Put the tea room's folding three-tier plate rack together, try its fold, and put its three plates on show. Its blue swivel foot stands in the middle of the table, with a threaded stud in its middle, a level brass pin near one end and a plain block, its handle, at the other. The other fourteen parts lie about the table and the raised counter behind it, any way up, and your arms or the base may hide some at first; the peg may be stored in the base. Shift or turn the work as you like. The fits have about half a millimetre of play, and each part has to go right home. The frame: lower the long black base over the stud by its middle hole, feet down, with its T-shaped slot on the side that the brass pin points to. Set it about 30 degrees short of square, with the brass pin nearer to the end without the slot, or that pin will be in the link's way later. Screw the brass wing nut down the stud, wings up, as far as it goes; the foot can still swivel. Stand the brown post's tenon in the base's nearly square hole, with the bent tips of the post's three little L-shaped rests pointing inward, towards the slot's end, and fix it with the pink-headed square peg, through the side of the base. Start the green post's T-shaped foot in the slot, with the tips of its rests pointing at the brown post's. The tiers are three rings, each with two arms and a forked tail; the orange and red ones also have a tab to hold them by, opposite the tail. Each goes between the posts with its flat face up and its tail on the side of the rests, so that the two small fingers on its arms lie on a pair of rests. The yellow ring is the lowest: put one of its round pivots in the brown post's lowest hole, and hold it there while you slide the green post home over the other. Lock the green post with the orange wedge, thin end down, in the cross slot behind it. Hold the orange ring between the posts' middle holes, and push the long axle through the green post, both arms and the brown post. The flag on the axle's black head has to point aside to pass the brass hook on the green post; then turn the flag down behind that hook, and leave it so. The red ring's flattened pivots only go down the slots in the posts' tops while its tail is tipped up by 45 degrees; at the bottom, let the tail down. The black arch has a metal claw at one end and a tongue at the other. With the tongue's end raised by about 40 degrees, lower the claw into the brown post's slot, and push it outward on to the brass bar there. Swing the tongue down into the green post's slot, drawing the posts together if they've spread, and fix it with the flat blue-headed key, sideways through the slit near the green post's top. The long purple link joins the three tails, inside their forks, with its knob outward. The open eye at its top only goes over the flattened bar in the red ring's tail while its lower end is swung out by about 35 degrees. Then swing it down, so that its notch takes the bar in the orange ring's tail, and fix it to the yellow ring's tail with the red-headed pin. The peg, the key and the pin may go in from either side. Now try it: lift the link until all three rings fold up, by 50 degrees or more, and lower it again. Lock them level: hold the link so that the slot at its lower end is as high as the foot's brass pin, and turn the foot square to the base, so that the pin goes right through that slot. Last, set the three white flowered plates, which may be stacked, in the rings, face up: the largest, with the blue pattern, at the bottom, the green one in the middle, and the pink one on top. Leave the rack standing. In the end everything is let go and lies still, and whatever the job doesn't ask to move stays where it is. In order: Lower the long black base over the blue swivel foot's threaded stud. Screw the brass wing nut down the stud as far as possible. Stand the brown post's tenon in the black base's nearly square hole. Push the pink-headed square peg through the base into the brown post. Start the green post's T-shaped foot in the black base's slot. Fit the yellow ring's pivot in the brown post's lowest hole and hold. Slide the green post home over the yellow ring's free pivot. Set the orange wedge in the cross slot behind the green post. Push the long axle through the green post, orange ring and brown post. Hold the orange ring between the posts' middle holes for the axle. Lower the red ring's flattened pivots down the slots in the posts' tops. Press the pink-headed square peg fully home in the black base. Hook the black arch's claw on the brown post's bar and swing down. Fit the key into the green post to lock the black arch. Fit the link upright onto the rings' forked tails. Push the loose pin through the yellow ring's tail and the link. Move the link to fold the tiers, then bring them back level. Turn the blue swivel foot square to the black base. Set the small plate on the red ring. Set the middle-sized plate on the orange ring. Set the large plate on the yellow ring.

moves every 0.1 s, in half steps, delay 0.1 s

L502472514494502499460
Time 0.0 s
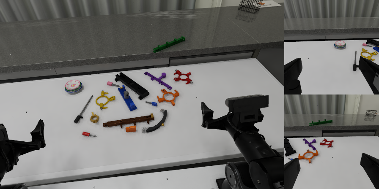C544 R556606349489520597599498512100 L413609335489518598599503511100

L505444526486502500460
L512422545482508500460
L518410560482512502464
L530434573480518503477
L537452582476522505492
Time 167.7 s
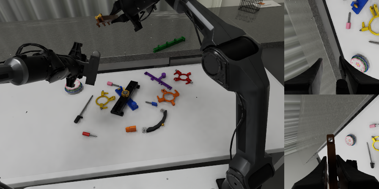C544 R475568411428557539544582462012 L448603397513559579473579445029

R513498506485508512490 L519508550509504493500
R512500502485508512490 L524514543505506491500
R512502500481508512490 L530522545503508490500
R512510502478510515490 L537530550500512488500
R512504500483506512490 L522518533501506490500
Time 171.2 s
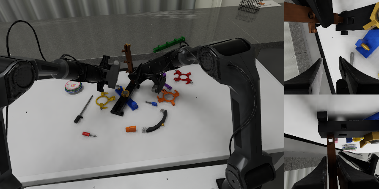C544 R485631412424553537458504409012 L469632416545563564477577441029

R487486465496486513490
R487486465495486511490
R489486465495486511490
R489486463495486511490
R489486463495486511490
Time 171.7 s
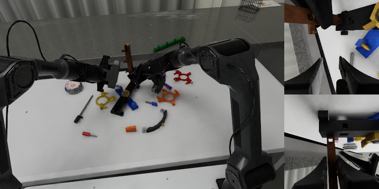C544 R485631413423552538458504409012 L469632416545563564477577441029

R489486463493486511490
R489486465493486509490
R488488467495488509490
R486488474497490506490
R488488481499492504490
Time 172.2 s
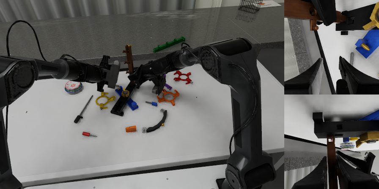C544 R485631410421551535460501408012 L469632416545563564477577441029

R489488489499494504490
R493488495
R496490499
R496490502
R497490504
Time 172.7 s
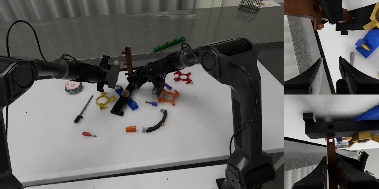C544 R484631408420551531464499407012 L469632416545563564477577441029

R499492504
R499492506
R499492504
R499492504
R499494504
R499494504
R500496502
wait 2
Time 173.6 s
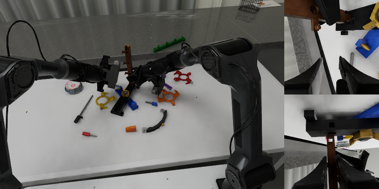C544 R484630408419550531463499407012 L469632416545563564477577441029

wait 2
R496500499
R493500495
R496500497
R496500497
R496504499
R498504498
R498504498
R500504500
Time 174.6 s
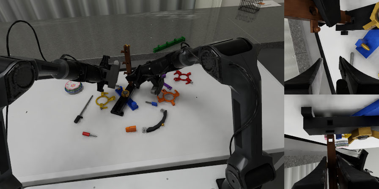C544 R483629408419550531464500407012 L469632416545563564477577441029

R500504500
R500504500
R500504500
R502504500
R502504500
R502504500
